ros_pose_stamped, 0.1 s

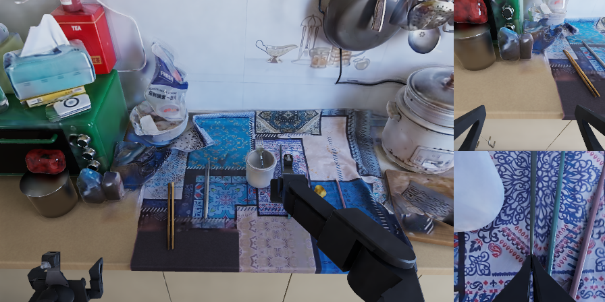R 654 -195 17, 46 -2 -89, -4 -100 0, 2. L 369 322 126, 94 -1 -35, 0 -100 2, 99. Camera -2 -21 872, 70 1 -71, 1 -100 1
right_pose: {position: {x: 0.6540, y: -0.1948, z: 0.0167}, orientation: {x: 0.971, y: -0.017, z: 0.237, w: 0.006}}
right_gripper: {position: 0.0020}
left_pose: {position: {x: 0.3687, y: 0.3221, z: 0.1257}, orientation: {x: 0.823, y: 0.006, z: 0.568, w: 0.008}}
left_gripper: {position: 0.0994}

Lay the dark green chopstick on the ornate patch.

right_pose: {position: {x: 0.6566, y: -0.1921, z: 0.0188}, orientation: {x: 0.971, y: -0.013, z: 0.240, w: 0.002}}
right_gripper: {position: 0.0155}
left_pose: {position: {x: 0.3688, y: 0.3221, z: 0.1256}, orientation: {x: 0.823, y: 0.007, z: 0.568, w: 0.008}}
left_gripper: {position: 0.0993}
